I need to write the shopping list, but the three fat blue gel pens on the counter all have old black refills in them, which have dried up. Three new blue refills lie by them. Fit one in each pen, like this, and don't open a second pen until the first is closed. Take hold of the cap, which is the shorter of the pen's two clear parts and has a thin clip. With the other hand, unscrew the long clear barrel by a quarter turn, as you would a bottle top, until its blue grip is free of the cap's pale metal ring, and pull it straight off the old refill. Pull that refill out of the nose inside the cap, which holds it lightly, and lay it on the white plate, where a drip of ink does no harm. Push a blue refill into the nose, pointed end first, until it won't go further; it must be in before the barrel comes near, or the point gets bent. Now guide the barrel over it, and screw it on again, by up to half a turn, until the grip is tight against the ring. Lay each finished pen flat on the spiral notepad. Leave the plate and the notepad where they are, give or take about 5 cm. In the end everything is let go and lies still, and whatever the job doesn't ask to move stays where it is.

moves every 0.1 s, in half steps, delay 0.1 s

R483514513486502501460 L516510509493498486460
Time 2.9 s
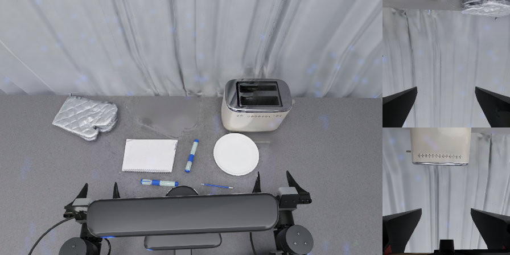C562 R557669295498502600400502498083 L431670288497509600400501497084

R467530526474504505460 L531522518488494469460
R458532536468510506462 L533522520486488461466
R460528540470512508481 L529514520488484459485
R477512527484510507492 L515502515495488472495
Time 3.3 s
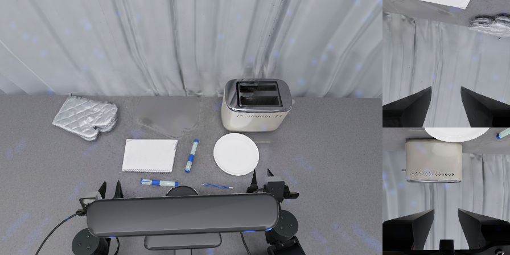C562 R549676300498523597400501497036 L438676291498520598402517495040

R475516527482510507500 L517506515493490472500
R462526532472510507500 L527512517490490465500
R469520524478506507500 L523508513493492474500
R471526525476508507500 L521508515493490472500
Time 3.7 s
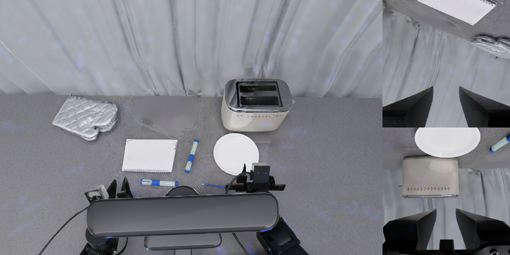C562 R543681306501538592400498502032 L443679293498528596407534488037

R462536530468508506500 L527514519490490467500
R469526522476506505500 L521510513491494474500
R471530521476506505500 L523510513491492472500
R461538528468508504500 L533516518488492467500
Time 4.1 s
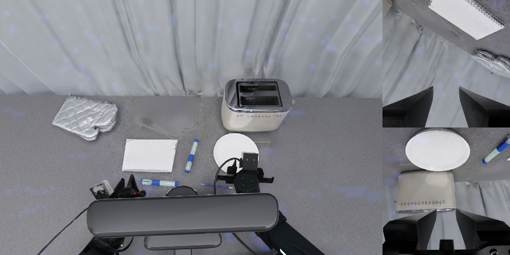C562 R536686311503555584400495506032 L448682296499535594416550480037

R469528520476506505500 L523514513491494476500
R467532516474506505500 L523512513491492474500
R461540526466506504500 L533518518488492467500
R467532518474504505500 L527514513491494476500
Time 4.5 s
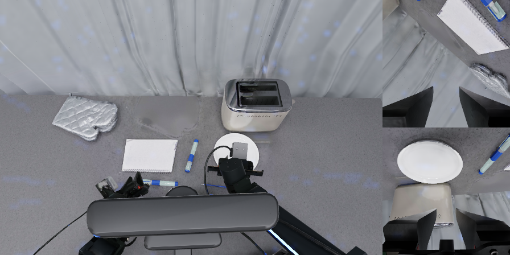C562 R529692317504569572401494511032 L453686299502543590427562472037

R469536516472506505500 L527514513491494474500
R461542524466506504500 L535518518488494467500
R467532516474504503500 L527514513491496476500
R469536512470506502500 L529516512489494473500
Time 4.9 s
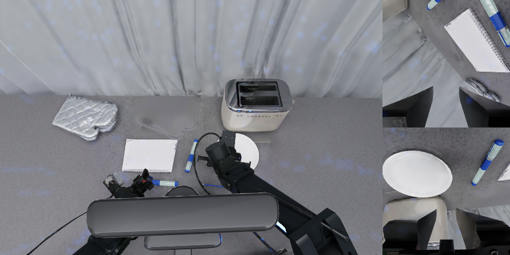C562 R522698322503581559401493514032 L458689302507549587439571465037

R461540524464506502500 L535520516486492467500
R471534515472504503500 L527516511489496475500
R473536511470506500500 L527516511489496473500
R463542522464508502500 L533522516488494469500
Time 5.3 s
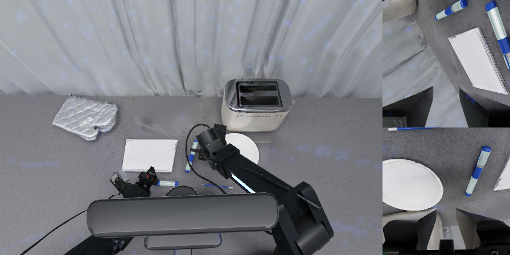C562 R516703326503589546402494517032 L463692304512553584451577458037

R471536515472506503500 L525516513489494475500
R476538509470506500500 L527516513489494473500
R465540520464506500500 L533522518486492469500
R473536513472504501500 L525518511489496477500
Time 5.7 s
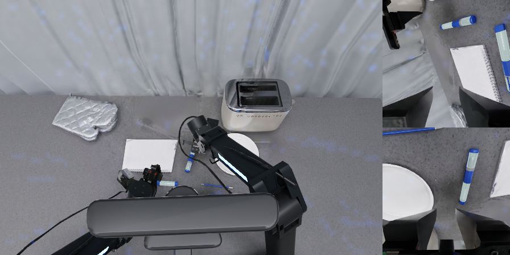C562 R509708332501596529402495521032 L468695307518556580467581451037

R480538503470504500500 L523516511489494475500
R473534513468506500500 L525518513489494475500
R473538513470506500500 L527520513489494475500
R484538499474504499500 L521514511491496480500
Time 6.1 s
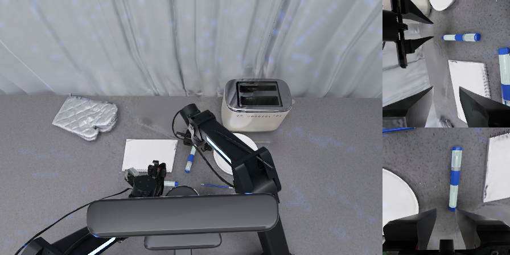C562 R502713337499599514403495525032 L473698309525559577481581444037

R490536495480504497500 L516510509493496484500
R494534498484502497500 L512510507493498488500
R496530496486502497500 L510510505494498492500
R498526496488502497500 L508508502496498494500
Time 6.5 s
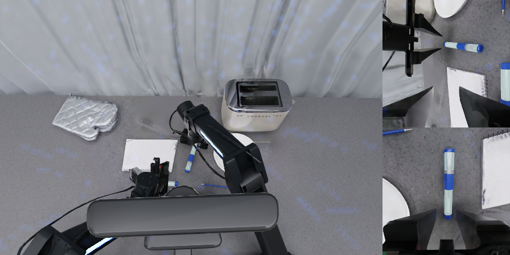C562 R499719338498600503404497526032 L477700311530559575492580440037

R498524496488502497500 L508508502496498494500
R498524496488502497500 L510508503496500494500
R500524496490502497500 L510508503496500494500
R500524494490502497500 L508508502496498496500
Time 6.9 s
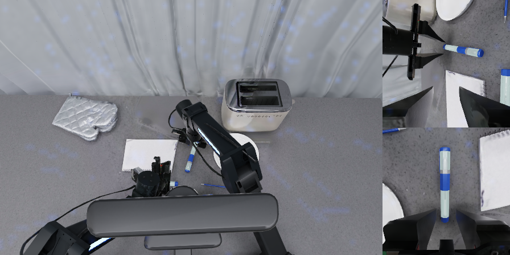C562 R497721339497600499404498527032 L478701312532559574496579439037

R502518494492502498500 L504506502
R504514492494502496500 L502506500
R506510492494502496500 L500506498
R506512492496500496500 L500506498
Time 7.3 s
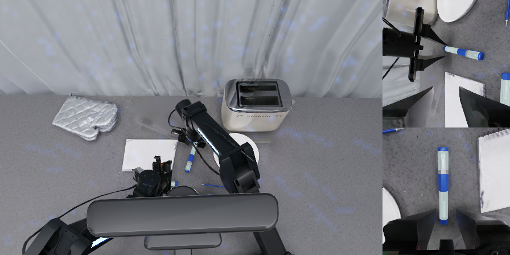C562 R497722340497600497404498528032 L479701312532559574498578438037

R506514492496500496500 L500504498
R506512492 L498504498
R504508496 L498504500
R504506496 L498504500
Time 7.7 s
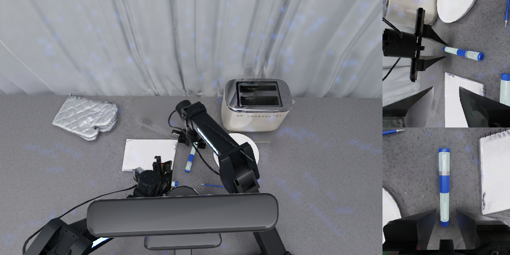C562 R497723339498600496404499528032 L479701312532559574498578438037

R502504498 L498504500
hold
hold
hold
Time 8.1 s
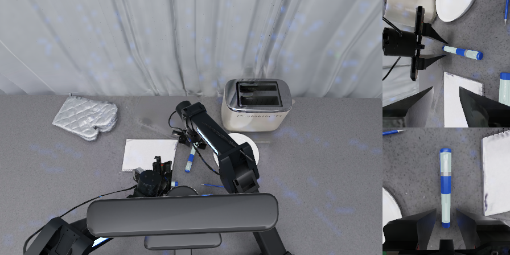C562 R498723339499600496404500528032 L479702312532560574497578438037

hold
R500512504
R500524506
R500534506
R500534506
R500528506
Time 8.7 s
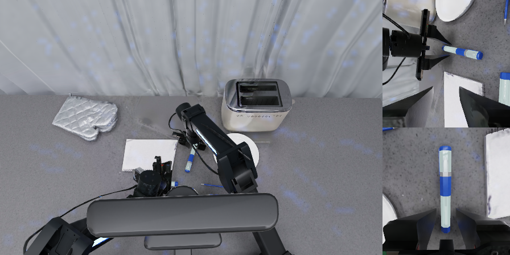C562 R498729339499600495404500528032 L479702312532560574497578438037

R500524504
R502516504
R502510504
R502506504
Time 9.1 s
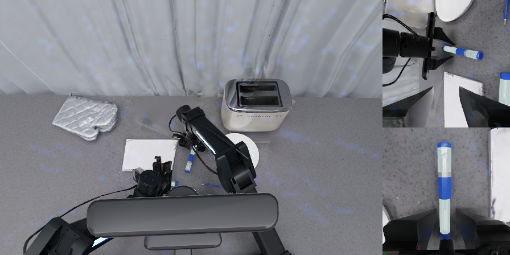C562 R497732339499600495404500528032 L479702312532560574497578438037

R502504502
R502504502500498500467
R502504502500498500467
R502506502500500502481
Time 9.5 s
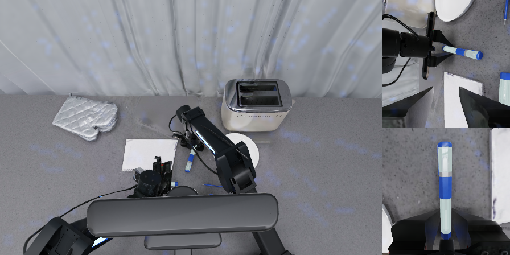C562 R498732339499600495404501528018 L479702312532560574497578438037

R500504502500500502484
R500504502500500502484
R500504502500500500484
R502472498500504500490
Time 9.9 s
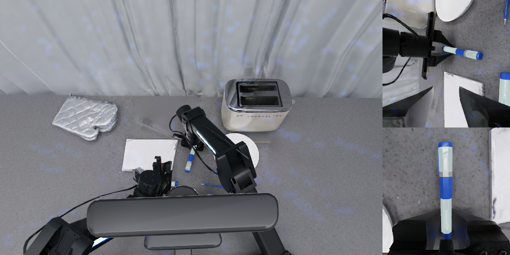C562 R498732339499600495404500528017 L479702312532560574497578438037

R504438494500510502490
R509430484500524502490
R507430480502538506490
R507452476502544506490
R505462478502546506490
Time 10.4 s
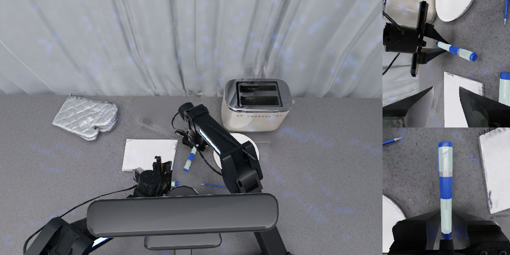C562 R500724336497600496409499542017 L479702312532560574497578438037

R505466482504546506490
R505466482504544508490
R505466482504544508490
R505468482504546506490
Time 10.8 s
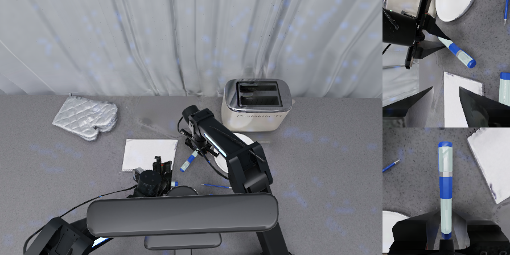C562 R502720331493600498426496567017 L479702312532560574497578438037

R505468480504546506490
R505468480504546506490
R505468480504546508490
R505468480502544508490
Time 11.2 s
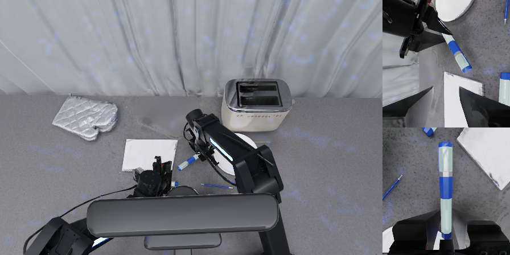C562 R504717327491600502447493584017 L479702312532560574497578438037

R505468480502544508490
R505468480502546506490
R503474488502530504490
R503476490502526504490
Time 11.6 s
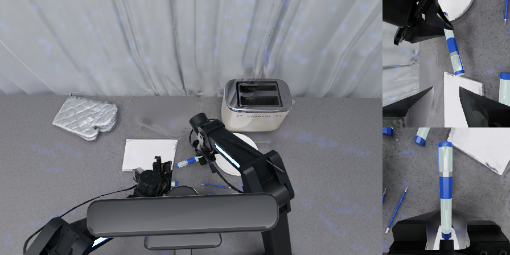C562 R505715324489599504467492594017 L479702312532560574497578438037

R503476486502526504490
R505474484502528504490
R500478492502518502490
R500480494502518502490
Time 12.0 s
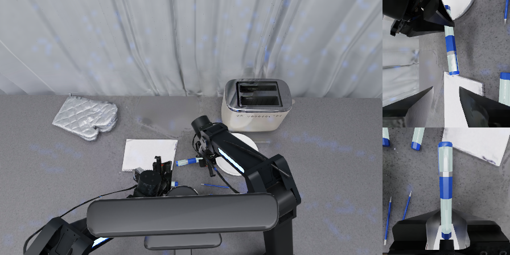C562 R506713321487599506482491598017 L479702312532560574497578438037

R503478490502520502490
R505476488502524502490
R503476490504522502490
R500480494502514502490
